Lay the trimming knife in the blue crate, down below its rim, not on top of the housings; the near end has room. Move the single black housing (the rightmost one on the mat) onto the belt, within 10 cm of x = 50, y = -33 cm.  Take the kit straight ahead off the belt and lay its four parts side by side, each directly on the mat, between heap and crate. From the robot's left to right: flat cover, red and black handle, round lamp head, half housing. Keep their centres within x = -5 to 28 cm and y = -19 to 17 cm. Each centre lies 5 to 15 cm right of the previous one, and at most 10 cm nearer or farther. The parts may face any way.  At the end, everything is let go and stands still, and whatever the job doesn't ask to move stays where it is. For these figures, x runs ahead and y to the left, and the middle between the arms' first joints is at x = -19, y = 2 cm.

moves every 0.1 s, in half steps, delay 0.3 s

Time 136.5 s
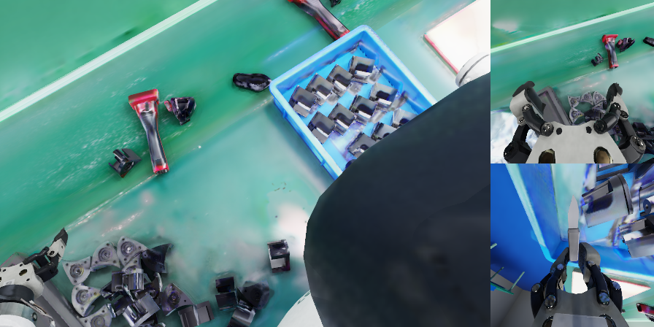C573 R613735326514597481443523579017e645617300 L401690272476558578595498531121e470682173

R505536489
R503524492
R501510498
hold
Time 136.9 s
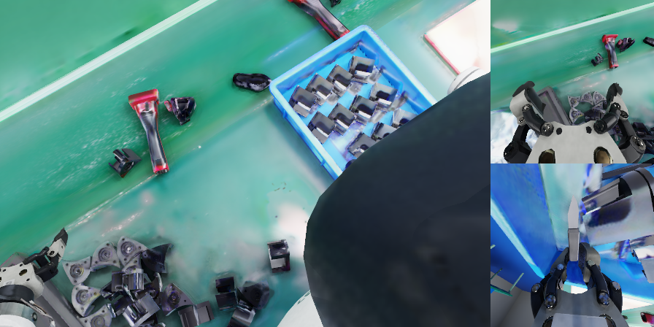C573 R614746324514597481443523579017e643624301 L401690272476558578595498531121e470682173

hold
hold
R500500500502500501514
R500500500502500501511
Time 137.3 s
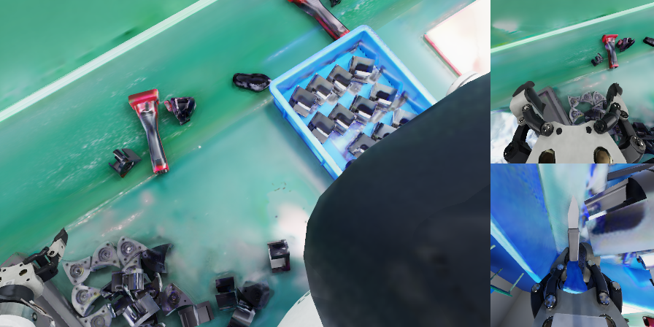C573 R614748324514597481443524579017e643625302 L401690272476558578595498531121e470682173

R501498498500500500508
hold
R495476504
R494456508
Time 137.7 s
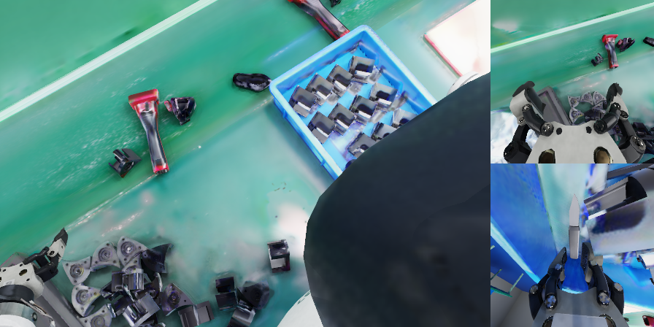C573 R615748324514597482443523579027e643624301 L401690272476558578595498531121e470682173

R483426520502498501500
R478406521
R442398512503490512500
R415398498503480520500
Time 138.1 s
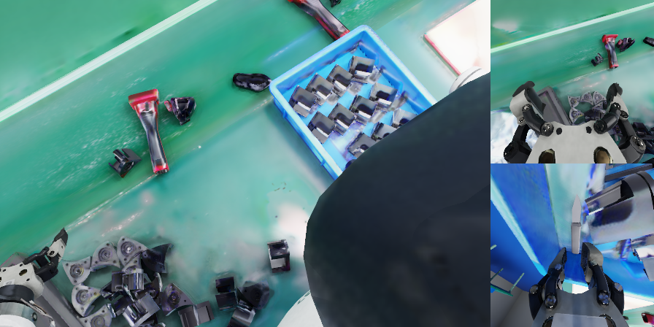C573 R614740324514597480443525578027e644619300 L401690272476558578595498531121e470682173

R393422470502472528500
R383446457503466534500
R374466449497464538500e491486509
R370476451497462538500e490512517
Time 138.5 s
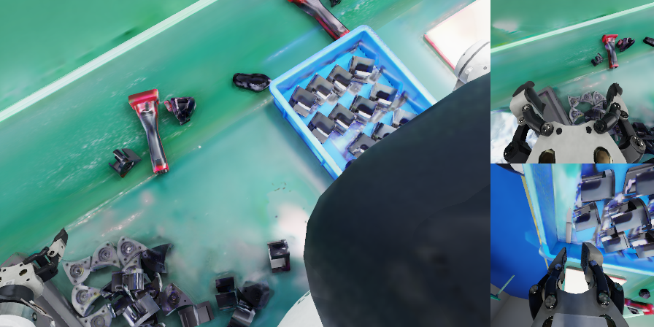C573 R598720324503598483431515571027e644609299 L401690272476558578595498531121e470682173

R376490443489460529500
R371494436483462530500
R416498466488478516500
R425504463485476507500
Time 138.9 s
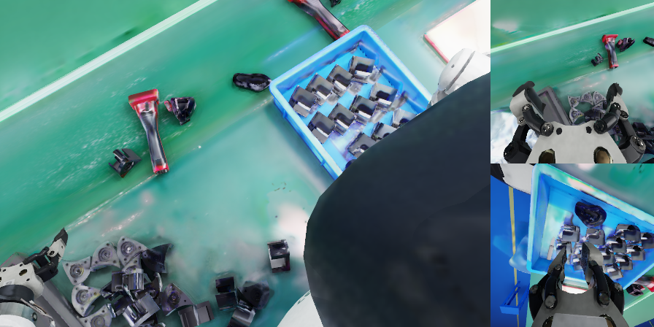C573 R576715314486597479415499552027e643607300 L401690272476558578595498531121e470682173

R395506447479462509500e331406632
R346510416469444509500e261424653
R311514386459434510500e220468641
R305520374454434502500e205510605
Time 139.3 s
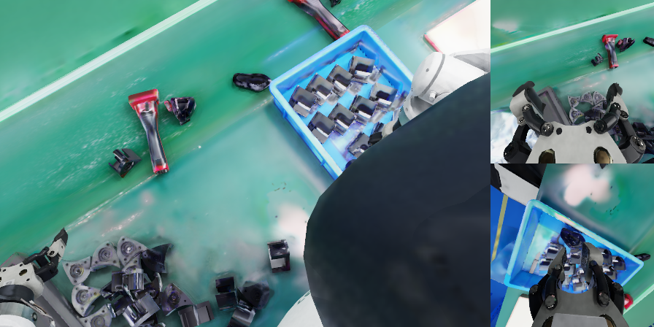C573 R560713310479593470408492539027e629611311 L401690272476558578595498531121e470682173

R334522388461444492500e231536547
R381524429474460491500
R408524450482470494500
R434532462488478496500e380532472
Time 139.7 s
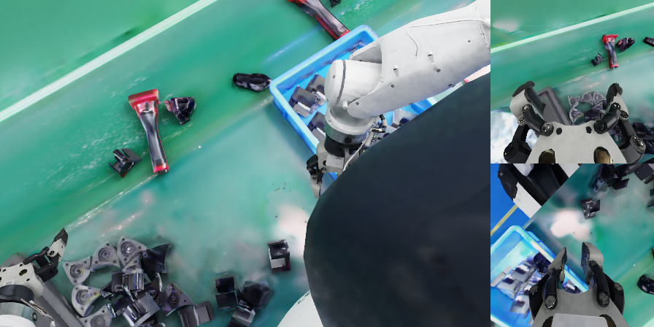C573 R528715291497581441400498503027e588605327 L401690272476558578595498531121e470682173

R452538468493486500500e402524468
R482538484498492499500
R497534490
R501520496
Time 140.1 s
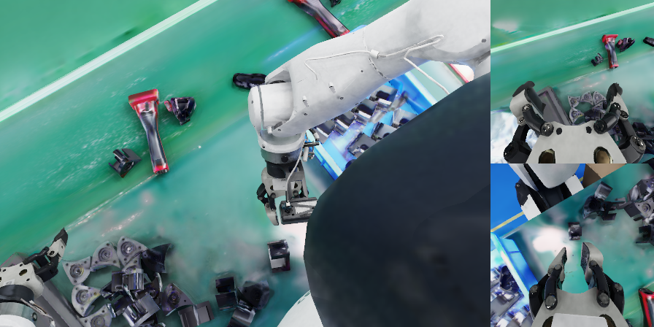C573 R513720282509574434401500486027e561612325 L401690272476558578595498531121e470682173

R501508498e486494492
Re487490493
R499498504
hold
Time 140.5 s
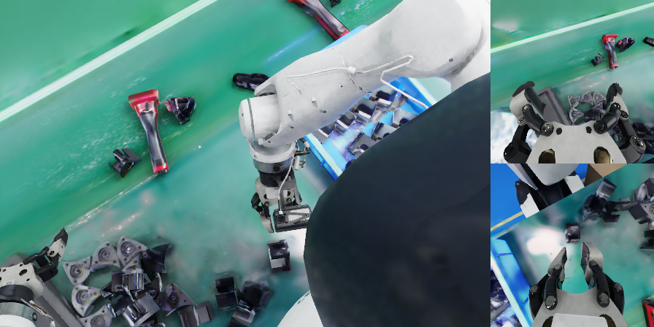C573 R513725280510574433401500485027e556615323 L401690272476558578595498531121e470682173

hold
hold
R499504487500502500540
R502508474500504500540
R507524460499502502531
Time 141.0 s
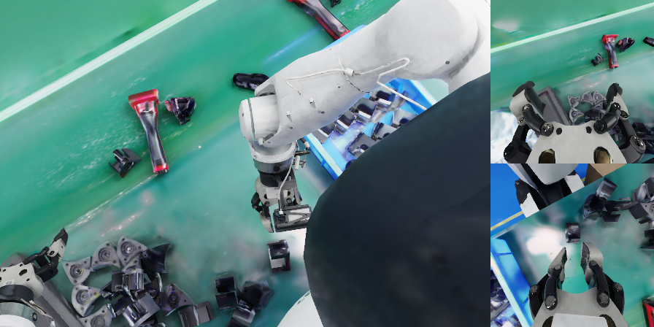C573 R513724281510574434401500485027e555614323 L401690272476558578595498531121e470682173

R507540456497502500512e474518488
R508554461e462528480
R510564475
R508564481
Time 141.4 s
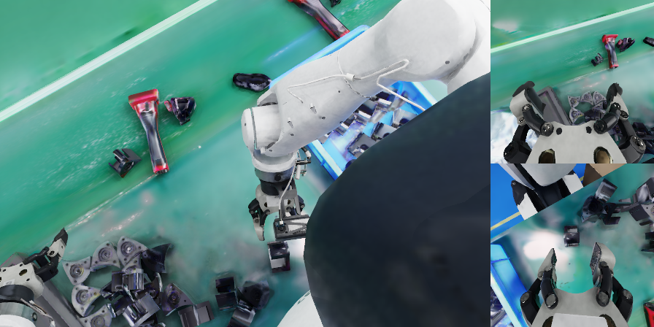C573 R513729274507574433401499488070e553617322 L401690272476558578595498531121e470682173

R505560479
R505548484e469528478
R505536489e468514477
R507518497
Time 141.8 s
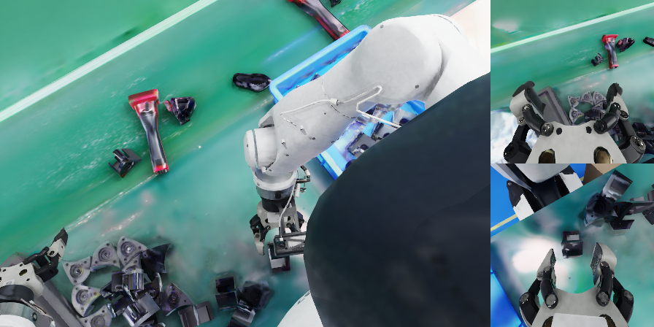C573 R514740270508574433401499487071e548623319 L401690272476558578595498531121e470682173

R504508501
hold
hold
hold
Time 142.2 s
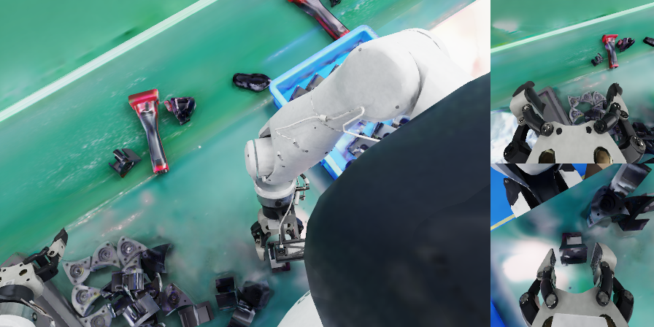C573 R514745269508574433401500487071e544626316 L401690272476558578595498531121e470682173

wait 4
R500500500500500500460
R500500500500500500460
R500500500500500500460
R500500500500500500460
R500500500500500500460
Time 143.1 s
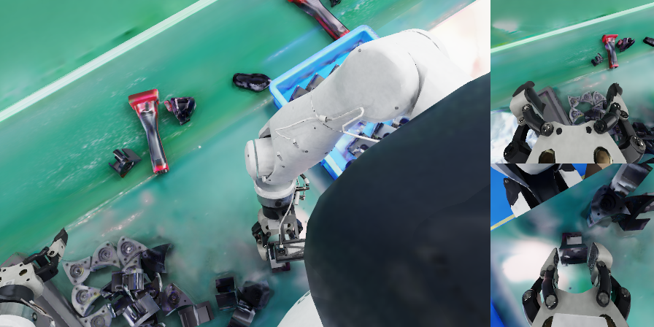C573 R514745269508574433401500487043e544627316 L401690272476558578595498531121e470682173

R500500500500500500460
hold
hold
hold
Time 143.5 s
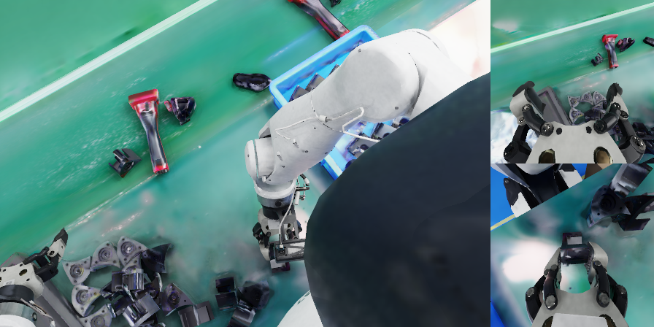C573 R514745269508574433401500487043e545625317 L401690272476558578595498531121e470682173

hold
R498478506
R498458513
R496446549502522501490
R497444576502542501490e550436534
R499452603502556501490e569442538
R502460613501564498490
R505468620501570498490
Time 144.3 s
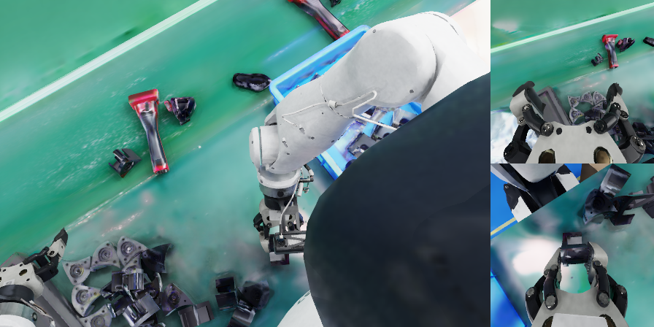C573 R514736277498574432400500502043e551618320 L401690272476558578595498531121e470682173

R504472617500570500490
R505476612500568500490
R505478610500568500490
R505480610502568501490
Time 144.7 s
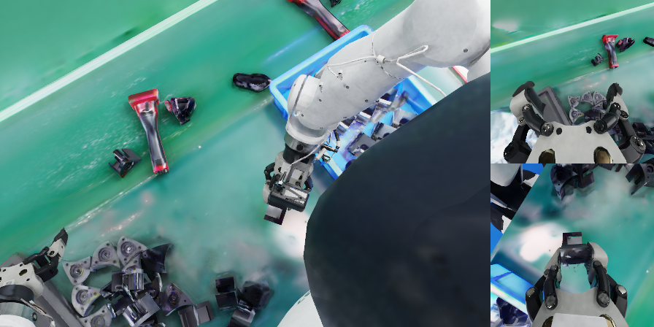C573 R513729300467574441413500549043e567611327 L401690272476558578595498531121e470682173

R505482610502568501490
R506480608500568500490
R506480608500568500490
R506480608500568500490e564500497
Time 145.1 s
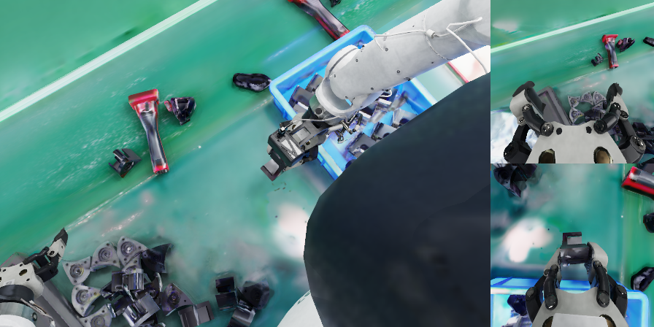C573 R514726323443574465448500585043e582608329 L401690272476558578595498531121e470682173

R505480605499568502490e557506497
R500478606500568503490
R500480606499566502490
R498484605499566502490
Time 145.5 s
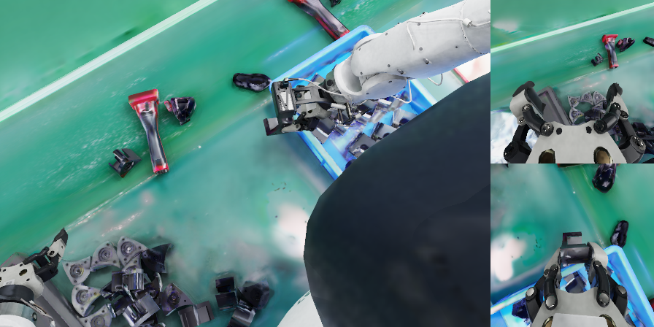C573 R515723346433574498496500600043e593607329 L401690272476558578595498531121e470682173

R500490609502568501490
R501500607500566500490
R500506609499566502490
R494522611500564503490
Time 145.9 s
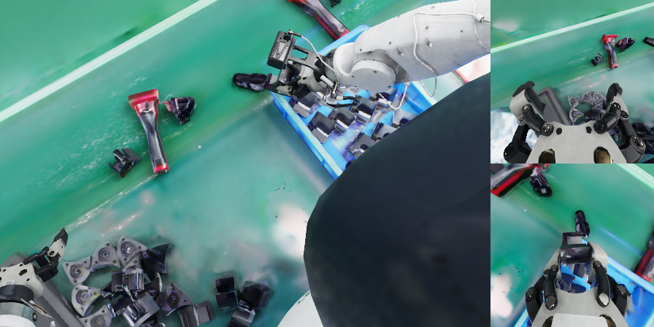C573 R516720369440574531546500589043e595610329 L401690272476558578595498531121e470682173

R492538610500564500490
R490562589500546500490
R485574568499530502490
R492580541498516499490
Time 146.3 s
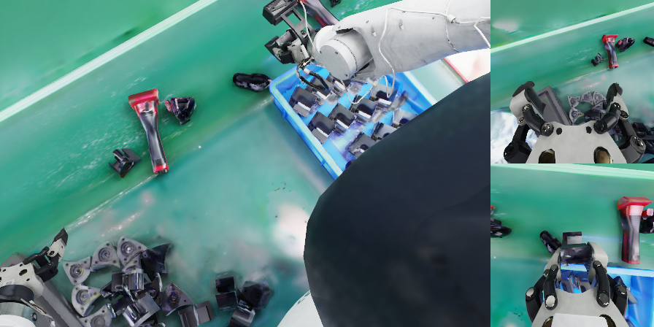C573 R517724393462574556582500557043e586618329 L401690272476558578595498531121e470682173

R492562521
R499526512505496494490
R503500517507494493490e431500472
R501492513504498498490e466498485
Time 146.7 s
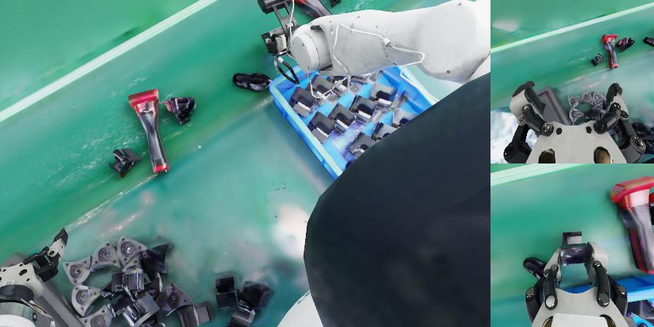C573 R514737402469575558590504543043e569628327 L401690272476558578595498531121e470682173

R501496506
R500496503
hold
hold
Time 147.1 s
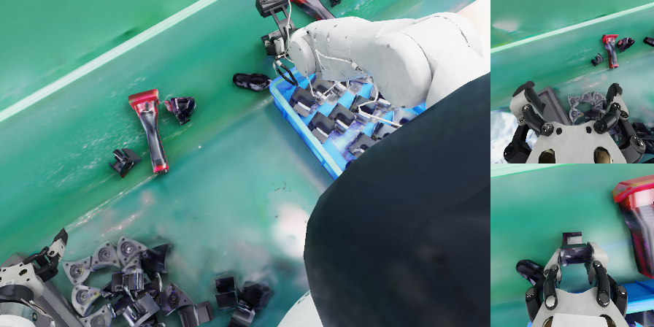C573 R514739403470575560589500545043e555629322 L401690272476558578595498531121e470682173

hold
R499498502503498500490
hold
hold
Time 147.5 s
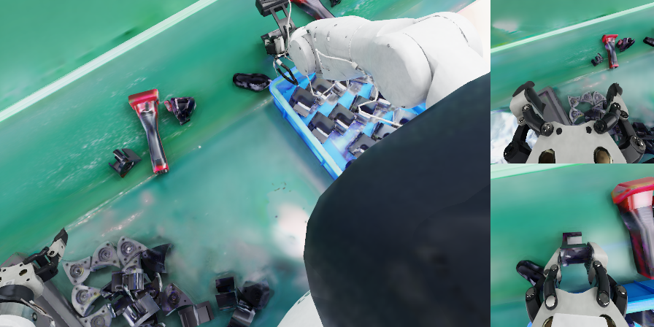C573 R514739403470574560589501545043e555629322 L401690272476558578595498531121e470682173

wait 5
R505510489494494498490
R510518480489488495490
R516520482489488492490
R515516486490488493490
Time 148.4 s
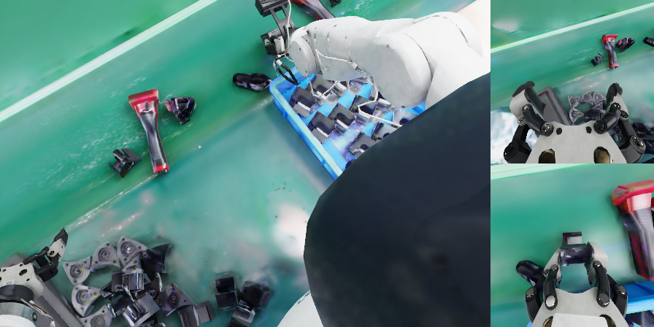C573 R514739402468575558588501547043e555629322 L401690272476558578595498531121e470682173

R511512491492492497490
R507510493496496499490
R502506497
R501506498
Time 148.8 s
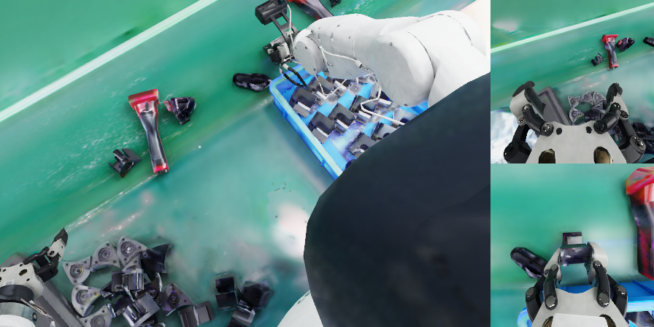C573 R516743399467580550584500555043e556629323 L401690272476558578595498531121e470682173

hold
hold
hold
hold
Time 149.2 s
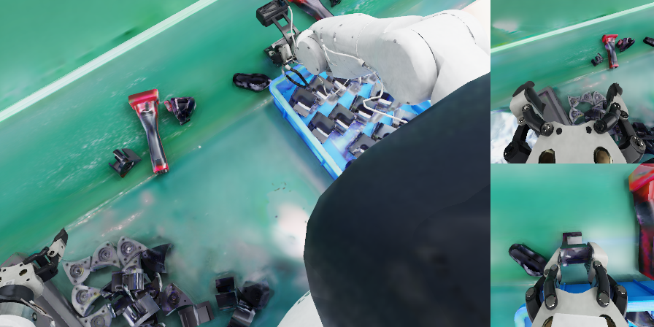C573 R517743398467581549583500555043e557629323 L401690272476558578595498531121e470682173

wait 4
R500500500500500500519 L510514517494508501465
R500500500500500500519 L519526536489518502465
R500498500500500500516 L531544562480530503477
L537554579476538505495
R502478497 L547566596471546509500
R505456494 L550574605469550512500
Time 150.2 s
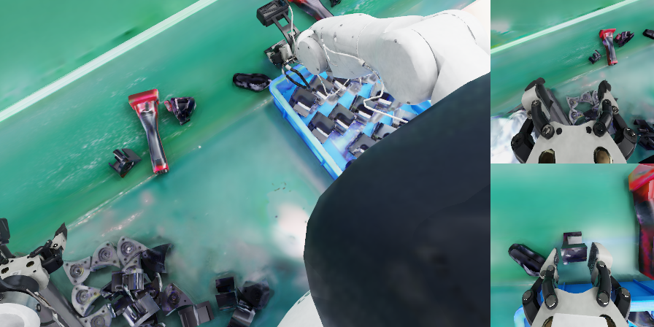C573 R517743398467581549583500555061e558627324 L404695278484564575598501520087e465681178

R514424488 L552576609471550516500
R523406482 L550574605473548517500e441460598
R546394471503496502500 L547568596477542515500e453458592
R567390462505494504500e561372497 L534564579480536518500
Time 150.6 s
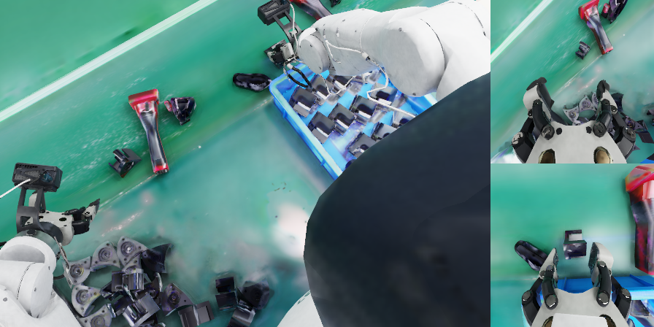C573 R518736395467581549583501556061e559618324 L414710298502578563598510485087e453676192

R592404451508492503500e581384494 L529554563486526512500
R596414449508492506500 L524548552490520510500
R607434444505490506500 L511538530494512505500e481472536
R609440448507490507500 L505530516e478476516
